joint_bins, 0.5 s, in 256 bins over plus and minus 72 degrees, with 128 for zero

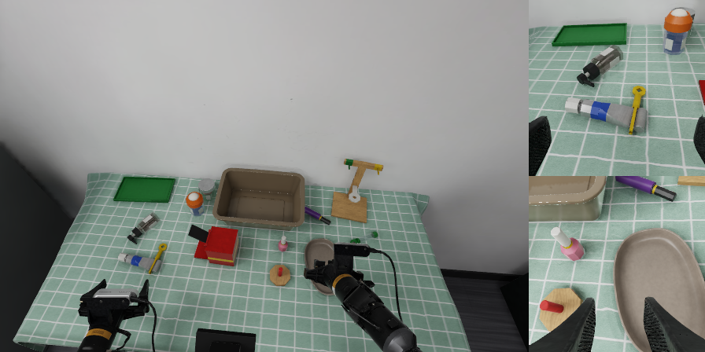R joints 28 62 -28 -28 20 49, 265 -197 141, 66 16 -73, 8 -99 -15, 35. L joints 4 0 1 1 25 1, 173 315 136, 92 11 -38, 9 -99 -7, 100. Camera -58 -51 872, 65 4 -76, 7 -100 1

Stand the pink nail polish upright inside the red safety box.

155 181 79 108 164 179 87 128 128 128 128 128 128 255
